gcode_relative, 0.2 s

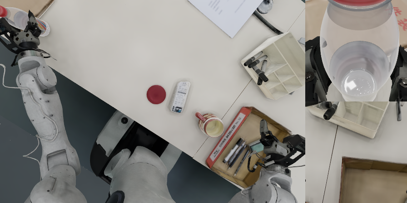R 462 -240 203, 83 14 -54, 17 -99 0, 120. L 243 744 128, 56 79 -27, 81 -58 0, 68. Camera 357 239 803, -13 -9 -99, 58 -82 0

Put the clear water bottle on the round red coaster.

T2 G91 G1 X0.3 Y-0.2 Z22.2 A0.0 B0.0 C0.0 S28.4
